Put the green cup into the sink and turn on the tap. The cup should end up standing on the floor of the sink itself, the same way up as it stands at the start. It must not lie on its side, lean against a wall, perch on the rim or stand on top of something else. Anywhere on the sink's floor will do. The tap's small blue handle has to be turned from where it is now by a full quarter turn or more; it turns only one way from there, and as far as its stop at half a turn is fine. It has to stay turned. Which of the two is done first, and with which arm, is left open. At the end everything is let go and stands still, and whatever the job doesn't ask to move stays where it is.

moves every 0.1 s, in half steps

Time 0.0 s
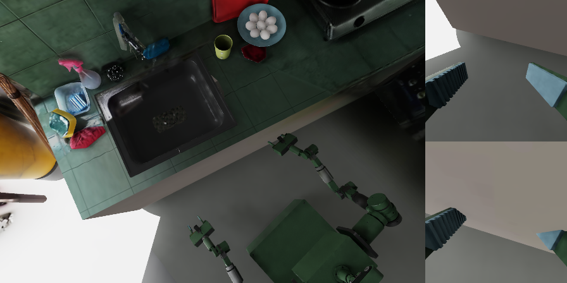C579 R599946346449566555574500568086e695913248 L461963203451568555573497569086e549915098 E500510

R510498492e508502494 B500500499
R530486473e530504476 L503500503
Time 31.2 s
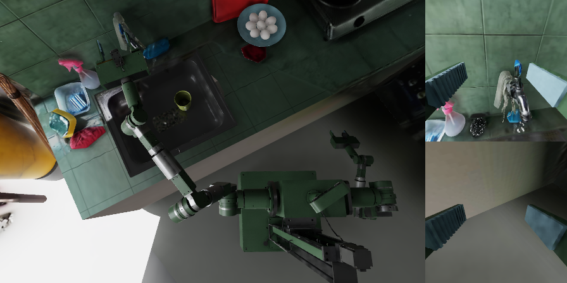C579 R706930351500566575600500501086e716911219 L410695375464500593593501536087e477724239 E531506

L486502508
L486502503
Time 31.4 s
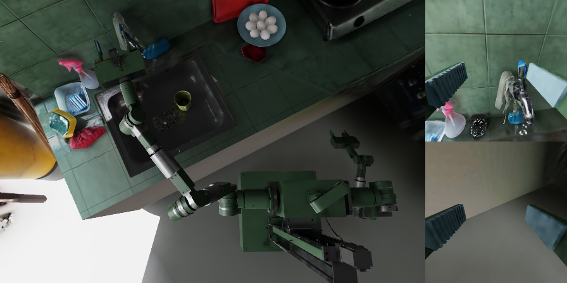C579 R706930351500566575600500501086e716911219 L408695375464500593593500536087e476724240 E531506

L486500500
L485500502
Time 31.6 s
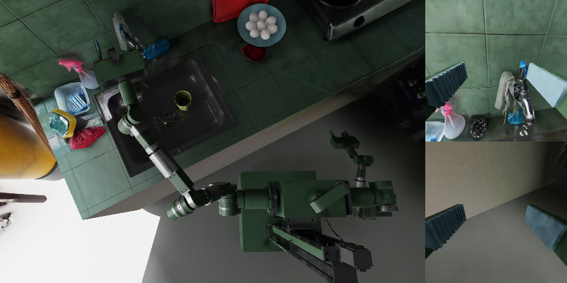C579 R706930351500566575600500501086e716911219 L408695375465500594594500535087e475724241 E531506

L485500505
L487502506
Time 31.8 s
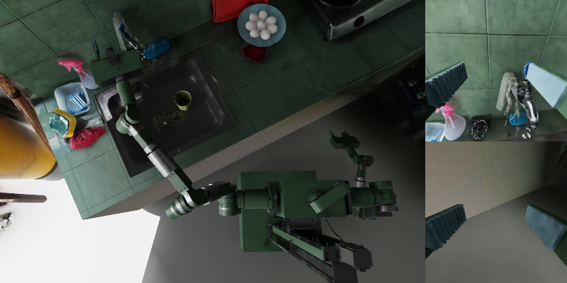C579 R706930351500566575600500501086e716911219 L406695376465500594594500535087e474725242 E531506

L490502508
L493502512
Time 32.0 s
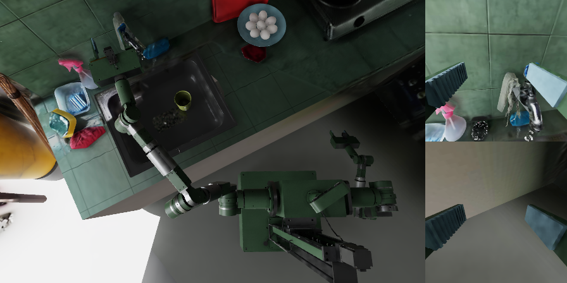C579 R706930351500566575600500501086e716911219 L405695377464500593593500536087e474725243 E531506

L493502515
L493502515
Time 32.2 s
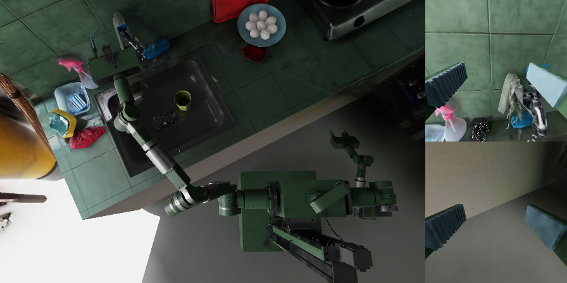C579 R706930351500566575600500501086e716911219 L404695378464500593593500536087e473725244 E531506

L496502510
L498502511
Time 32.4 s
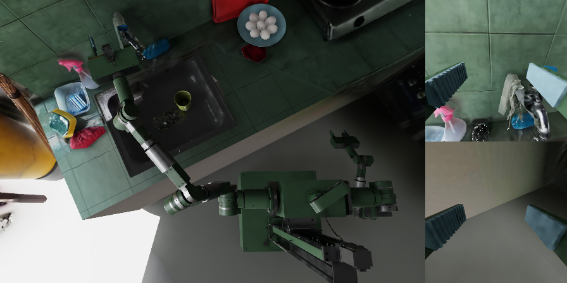C579 R706930351500566575600500501086e716911219 L403695379464500593593501536087e473725246 E531506

L497502512
L497502508
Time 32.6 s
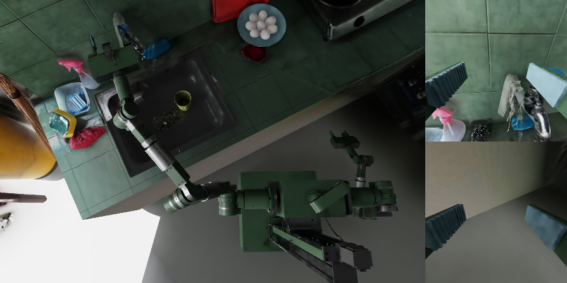C579 R706930351500566575600500501086e716911219 L403695380464500593593501536087e473726247 E531506

L499500506
L499500506
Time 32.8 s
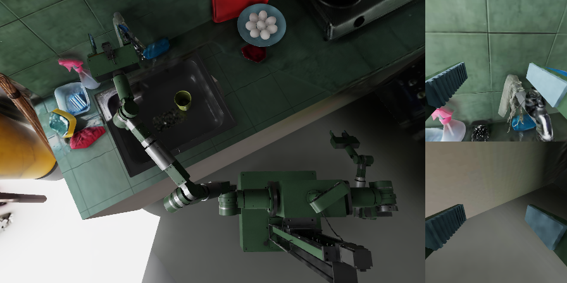C579 R706930351500566575600500501086e716911219 L403695381464500593593501536087e472726248 E531506

L495500504
L493498500
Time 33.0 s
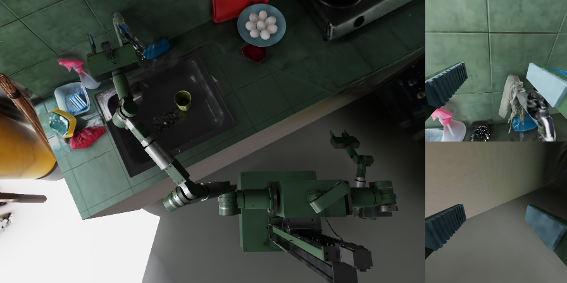C579 R706930351500566575600500501086e716911219 L402695381464500593593501536087e472726248 E531506

L492498497
L492498497
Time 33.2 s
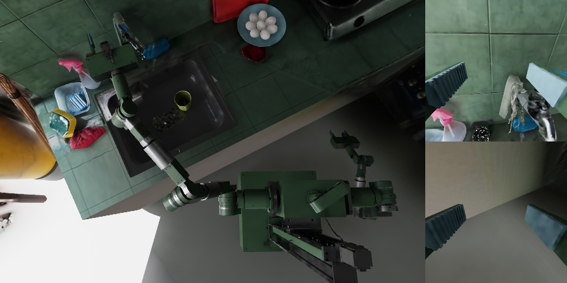C579 R706930351500566575600500501086e716911219 L402694381464500593593501536087e472726248 E531506

L490492494
L487484487
